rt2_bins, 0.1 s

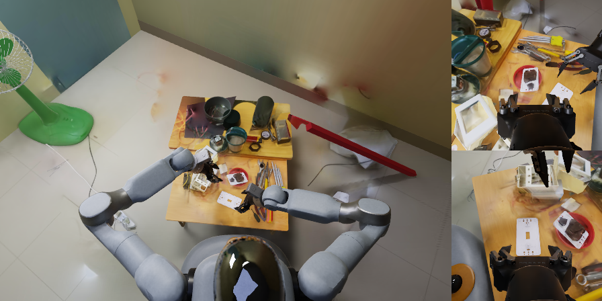R 398 -22 56, 23 46 -86, 89 -45 0, 84. L 507 67 141, 14 -50 -85, -97 -25 -1, 66. Camera -20 40 1352, 48 0 -88, -2 -100 -1

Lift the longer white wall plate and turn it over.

0 128 130 127 127 128 129 44 129 127 128 128 129 126 93
